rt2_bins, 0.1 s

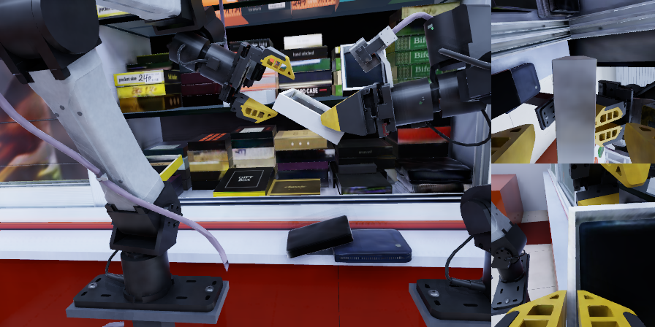R 119 -32 205, 23 96 -15, 97 -23 3, 6. L 184 46 243, 5 -87 -50, -14 -50 86, 62. Camera -409 8 257, 96 17 -21, 15 -99 -8

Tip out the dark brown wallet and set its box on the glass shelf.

0 128 128 128 128 128 128 244 127 127 127 128 128 128 88
